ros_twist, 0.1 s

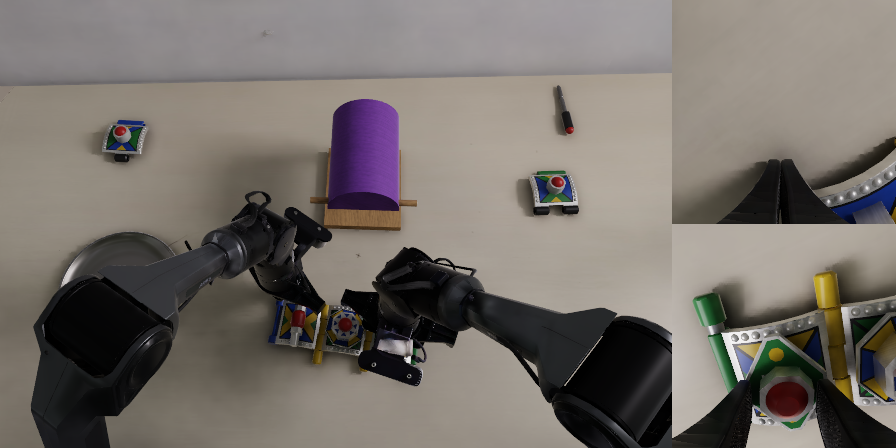R 222 -64 47, 0 0 -100, 37 93 0, 37. L 296 107 17, -1 0 -100, -62 -78 1, 0. Camera 10 -1 872, 43 3 -90, 1 -100 -3

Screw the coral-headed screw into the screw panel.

right_twist: {linear: {x: -0.006, y: 0.009, z: 0.008}, angular: {x: 0.07, y: -0.01, z: 0.00}}
right_gripper: {position: 0.031}
left_twist: {linear: {x: 0.000, y: 0.000, z: 0.000}, angular: {x: 0.00, y: 0.00, z: 0.00}}
left_gripper: {position: 0.000}
